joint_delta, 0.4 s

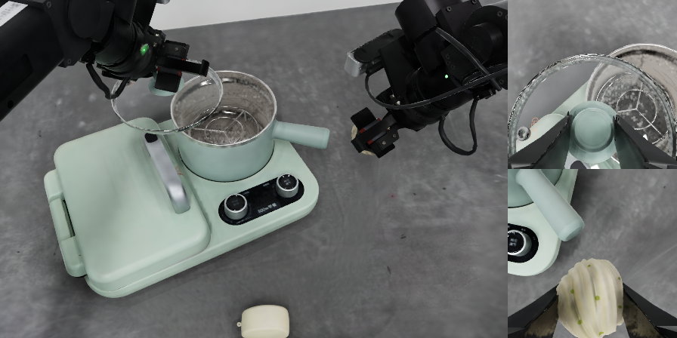R joints 15 82 70 -50 -8 -12, 337 -200 158, 37 21 -90, 47 -88 0, 44. L joints -28 109 107 -49 1 0, 448 67 212, 53 -28 -80, -47 -88 0, 30. Camera -41 33 620, 60 -11 -79, -18 -98 0

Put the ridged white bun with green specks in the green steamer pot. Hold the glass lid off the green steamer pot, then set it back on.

R562578611474523548456 L556451452516497494470
